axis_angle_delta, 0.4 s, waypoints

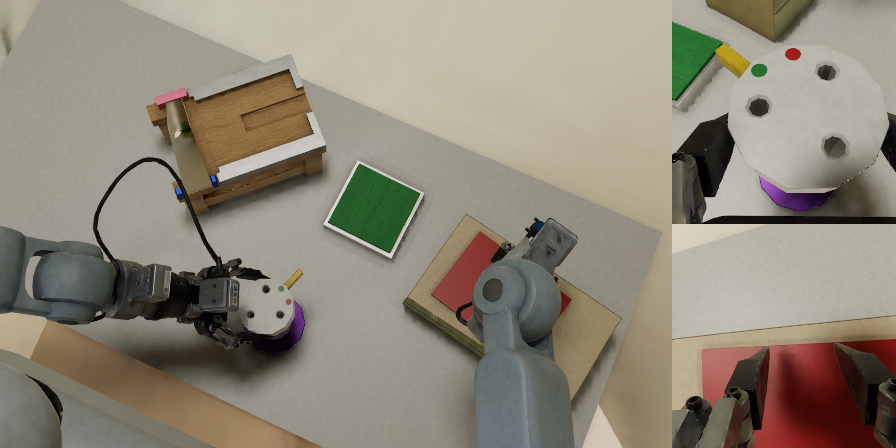R 482 -330 148, 40 -9 -91, -24 -97 0, 45. L 266 -19 157, 31 -70 -64, -91 -41 0, 78. Camera 140 -180 1380, 22 10 -97, 41 -91 0

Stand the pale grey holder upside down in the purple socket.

right position: -0.1 -0.2 -0.3; rotation: -0.59 0.70 -0.40 0.3; gripper: 4.6
left position: 0.0 0.0 0.0; rotation: 0.11 -0.21 -0.97 0.1; gripper: 3.8
